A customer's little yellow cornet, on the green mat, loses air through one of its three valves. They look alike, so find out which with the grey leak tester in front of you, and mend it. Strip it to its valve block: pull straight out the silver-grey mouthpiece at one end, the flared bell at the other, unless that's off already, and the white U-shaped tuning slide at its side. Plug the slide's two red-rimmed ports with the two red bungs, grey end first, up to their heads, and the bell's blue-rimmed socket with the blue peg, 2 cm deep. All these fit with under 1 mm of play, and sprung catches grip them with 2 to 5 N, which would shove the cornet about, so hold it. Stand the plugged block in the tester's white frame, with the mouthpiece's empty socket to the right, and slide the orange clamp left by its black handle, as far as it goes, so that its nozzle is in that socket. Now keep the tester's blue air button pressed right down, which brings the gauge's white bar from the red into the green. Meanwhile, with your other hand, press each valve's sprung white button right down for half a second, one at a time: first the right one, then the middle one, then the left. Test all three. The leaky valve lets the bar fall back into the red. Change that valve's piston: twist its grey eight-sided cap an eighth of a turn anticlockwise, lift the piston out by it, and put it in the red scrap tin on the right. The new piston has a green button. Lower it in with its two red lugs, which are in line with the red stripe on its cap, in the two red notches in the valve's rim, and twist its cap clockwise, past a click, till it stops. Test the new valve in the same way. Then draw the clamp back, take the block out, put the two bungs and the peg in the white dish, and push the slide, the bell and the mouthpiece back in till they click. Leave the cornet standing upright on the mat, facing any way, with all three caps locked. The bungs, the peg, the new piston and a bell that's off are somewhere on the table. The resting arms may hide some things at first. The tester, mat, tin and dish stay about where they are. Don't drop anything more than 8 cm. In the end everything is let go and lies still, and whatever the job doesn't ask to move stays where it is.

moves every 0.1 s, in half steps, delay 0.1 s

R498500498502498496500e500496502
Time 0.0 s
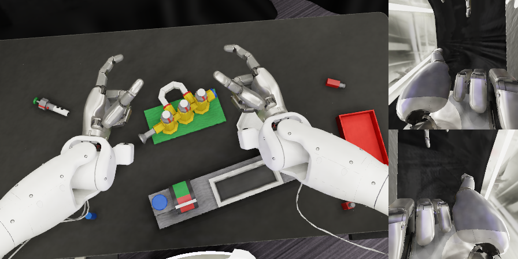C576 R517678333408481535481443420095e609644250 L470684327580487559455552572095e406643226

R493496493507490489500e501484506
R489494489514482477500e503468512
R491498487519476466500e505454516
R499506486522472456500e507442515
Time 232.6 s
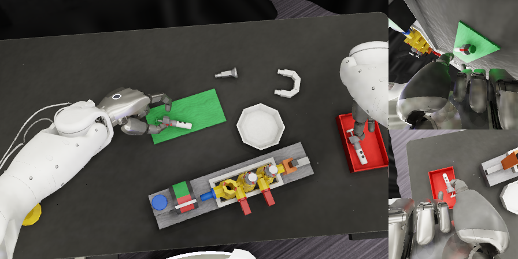C576 R608713307514564425426457449035e585612267 L482720317562578489518500598035e419643240

hold
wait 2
L502520502500498500500e510514501
L502562498500492500500e530540499
L503570492500492500500e532544497
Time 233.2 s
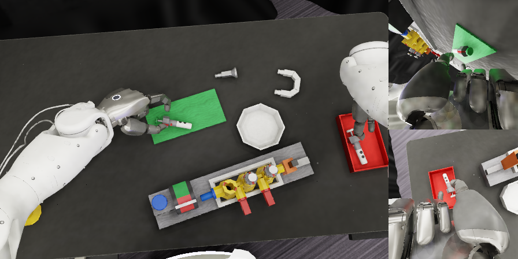C576 R608713307514564425426457449035e585612267 L482726317562578491514500599035e421645240

L505534494e516522497
L504504498
hold
hold
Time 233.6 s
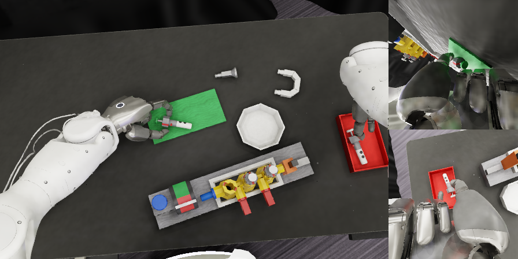C576 R608713307514564425426457449035e585612267 L482730316562578492513500599035e424649239

hold
L498502500500500500463
L498502500500500500463
L500500500500500500479
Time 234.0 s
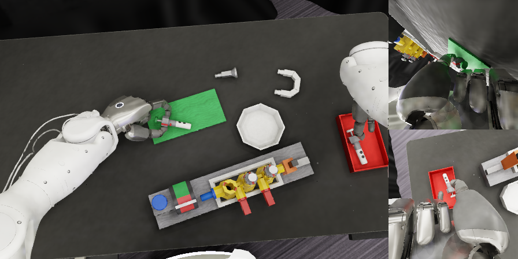C576 R608713307514564425426457449035e585612267 L482730317562578492513500599025e423648239

L500500500500500500479
L500500500500500500479
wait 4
L500470500
L500440500
L494462503
L496492502
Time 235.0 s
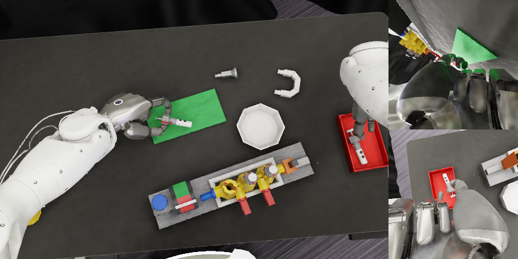C576 R608713307514564425426457449035e585612267 L482723317562578492513500599025e420645239

hold
hold
L518500504e507496509
L559496511502494502490e528484527
L599492515501486506490e546470544
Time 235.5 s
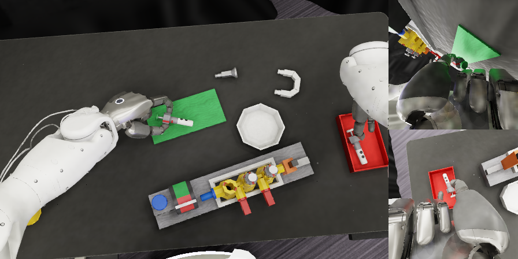C576 R608713307514564425426457449035e585612267 L488723317562578494511500599025e423642242

L602498509501480510490e562458552
L576508503499476514490e566452550
L542514500498478518490e557456539
L516510499499486514490e536470521
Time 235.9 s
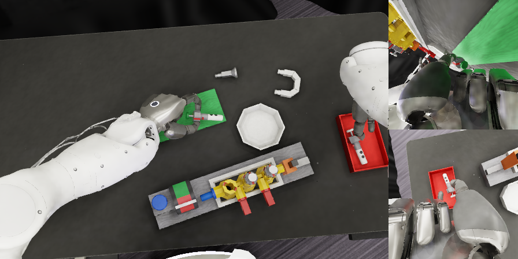C576 R608713307514564425426457449035e585612267 L504724318553585503494500600025e433635250

L504502500500494504490e513488507
hold
hold
hold
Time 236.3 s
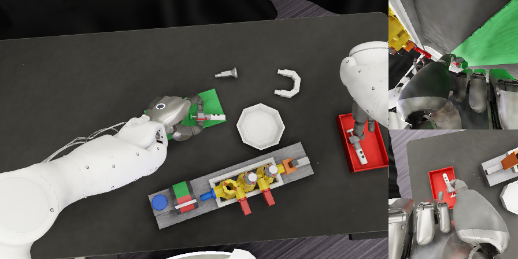C576 R608713307514564425426457449035e585612267 L504725318551586504491500600025e437633252

hold
L502506500e504504500
L500520500e508516499
L500522498e506518497
L502510498e502510498
hold
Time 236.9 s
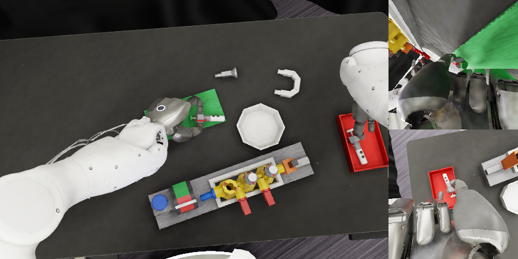C576 R608713307514564425426457449035e585612267 L504728318551586504491500600025e438634252

hold
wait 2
L500500500500502502517
L500500500500502500517
L500500500500500500513
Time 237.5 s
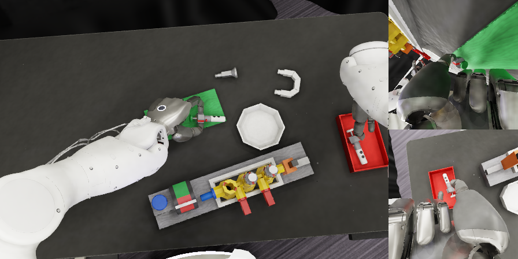C576 R608713307514564425426457449035e585612267 L505728318551586504492500600034e438635252

hold
hold
hold
hold
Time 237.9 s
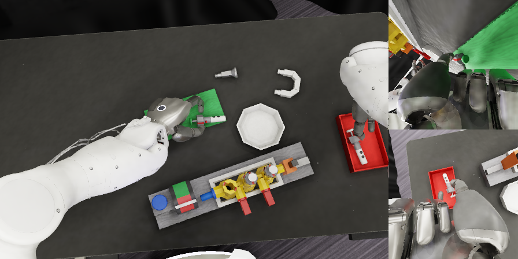C576 R608713307514564425426457449035e585612267 L504728318551586504491500600035e437633252

L500480500
L500460500
L496454502
L498454502
L498474502
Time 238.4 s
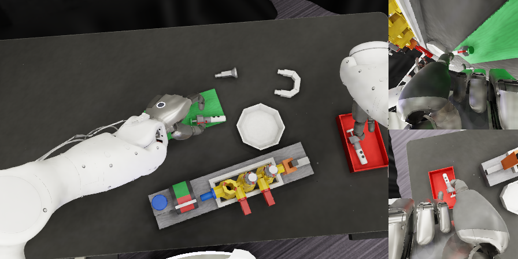C576 R608713307514564425426457449035e585612267 L505720318551586504492500600035e435629253

L498494502
hold
hold
L502504500501500490500e493518493
L502512500502500476500e480550480
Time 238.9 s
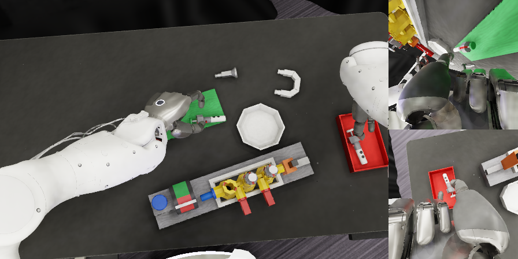C576 R608713307514564425426457449035e585612267 L505718318554584504492500600035e433629252

L496514500502500476500e478554478
L494508499501498488500e489524489
hold
hold
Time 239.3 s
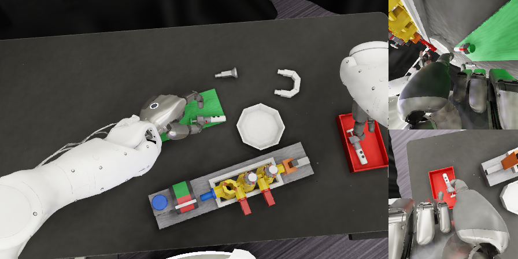C576 R608713307514564425426457449035e585612267 L504720318563578506491500600035e431636249

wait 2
L502522498500498500500e508516499
L501564494500492500500e523548492
L501570488498490500500e523554488
L503532490e511526493
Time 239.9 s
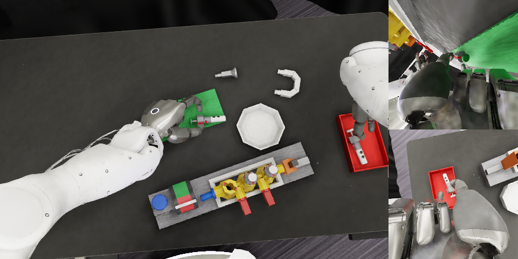C576 R608713307514564425426457449035e585612267 L504728317562578508487500599035e433640248

L502504500
hold
hold
hold
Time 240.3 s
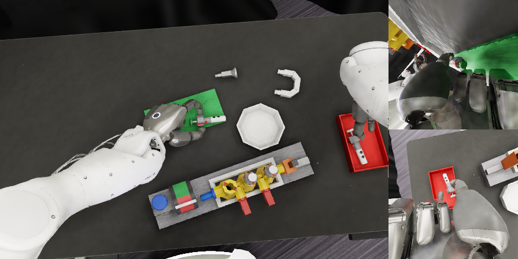C576 R608713307514564425426457449035e585612267 L504731317562578508486501599035e434643248

L500500500502500500463
L500500500502500500463
L500502500500500500479
L500500500500500500479
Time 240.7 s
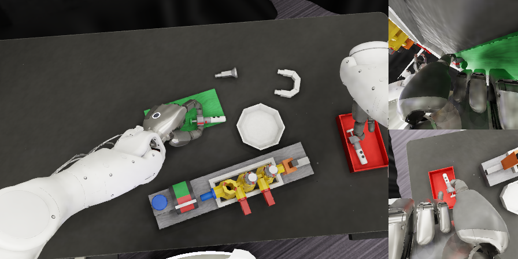C576 R608713307514564425426457449035e585612267 L504731317562578509486500599025e434643248

L500500498500500500479
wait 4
L498470500
L500440500
L497460506
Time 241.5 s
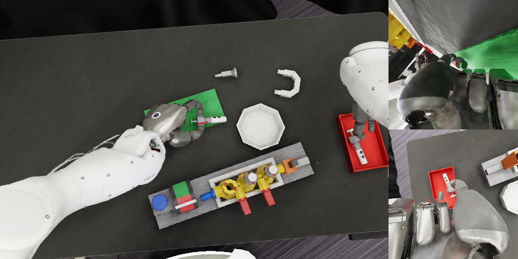C576 R608713307514564425426457449035e585612267 L505726316562578508486501599025e433641248

L498492502
hold
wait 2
L504492500502504502490e500494502
L512472497509514507490e497476506
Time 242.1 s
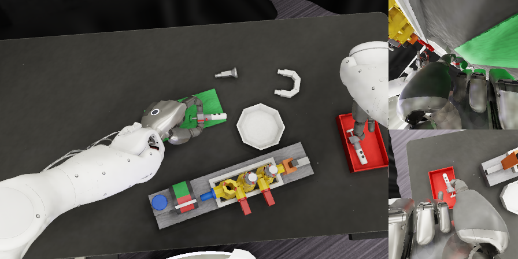C576 R608713307514564425426457449035e585612267 L505722317562578508487500599025e430635249

L523448490519526514490e495456512
L527428484526536520490e493438513
L528414478534544525490e491424511
L525408468538548527490e491414507
